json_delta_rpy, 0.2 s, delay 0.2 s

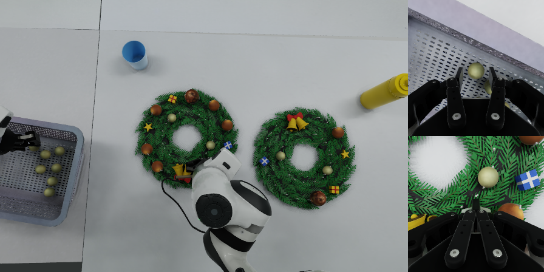R 486 -15 33, 35 4 -94, 8 -100 -1, 0. L 513 521 74, 1 1 -100, 29 -96 0, 44. Camera 435 1 867, 15 -1 -99, 2 -100 1

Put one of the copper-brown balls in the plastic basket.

{"left": {"position": {"x": 6.1, "y": -41.7, "z": 28.4}}}
